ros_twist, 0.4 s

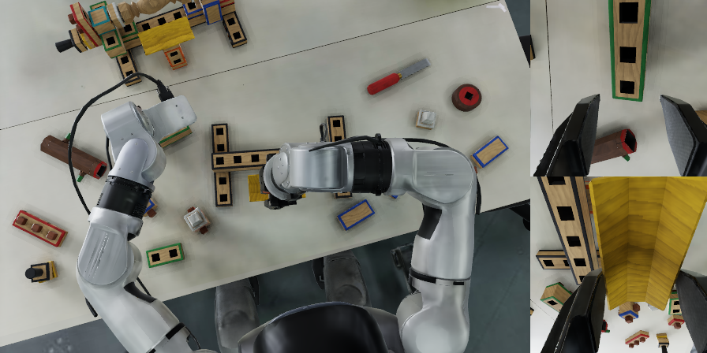R 246 3 120, 3 23 -97, -99 14 1, 43. L 383 183 84, 19 5 -98, -95 -25 -20, 44. Camera 146 32 834, 16 -4 -99, -22 -98 0

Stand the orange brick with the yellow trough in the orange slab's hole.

right_twist: {linear: {x: 0.002, y: 0.000, z: -0.009}, angular: {x: 0.00, y: -0.03, z: 0.00}}
right_gripper: {position: 0.000}
left_twist: {linear: {x: 0.000, y: 0.000, z: 0.000}, angular: {x: 0.00, y: 0.00, z: 0.00}}
left_gripper: {position: 0.043}
